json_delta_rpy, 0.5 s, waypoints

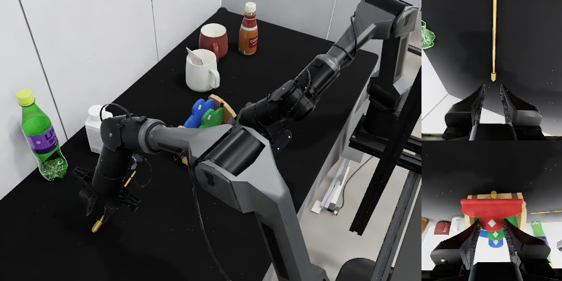R 295 -13 92, 65 -11 -75, 16 99 -1, 43. L 440 307 56, 22 31 -93, -96 -11 -27, 30. Camera -2 635 787, 33 -61 -72, -88 -48 0

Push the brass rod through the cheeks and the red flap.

{"right": {"position": {"x": 5.2, "y": 2.0, "z": 7.1}, "rotation": {"roll": 0.7, "pitch": -1.0, "yaw": -0.5}, "grip": 0.00}, "left": {"position": {"x": 0.0, "y": -0.1, "z": 0.0}, "rotation": {"roll": 0.1, "pitch": 0.1, "yaw": 0.0}}}
